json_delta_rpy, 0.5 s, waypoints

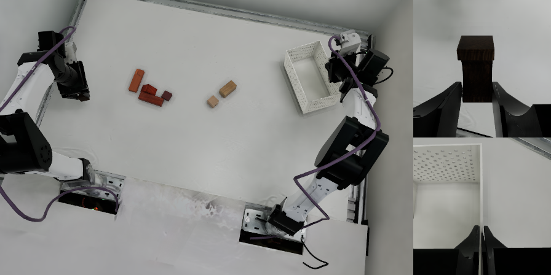R 542 -385 117, 79 34 -52, 45 -88 11, 2. L 273 398 102, 23 12 -97, 46 -89 -1, 29. Camera -31 -84 998, 26 5 -96, 21 -98 0

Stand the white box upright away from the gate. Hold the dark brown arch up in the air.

{"right": {"position": {"x": 2.9, "y": -12.1, "z": -13.4}, "rotation": {"roll": 8.8, "pitch": 1.7, "yaw": -1.1}, "grip": 0.00}, "left": {"position": {"x": 0.1, "y": 0.0, "z": 0.4}, "rotation": {"roll": 0.5, "pitch": -0.2, "yaw": 0.3}, "grip": 0.15}}
